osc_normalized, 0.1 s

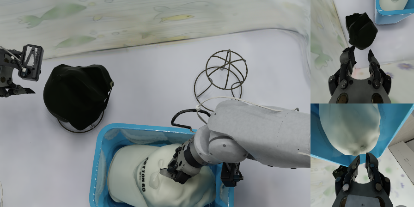R 316 -13 211, -13 45 -88, -89 34 31, 17. L 548 274 292, -4 -53 -85, -96 25 -12, 36. Camera 193 41 1269, 26 -4 -96, -14 -99 0

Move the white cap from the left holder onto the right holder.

[-0.006, 0.001, 0.046, 0.000, 0.000, 0.000, 1.00, 0.000, 0.000, 0.000, 0.000, 0.000, 0.000, 0.40]
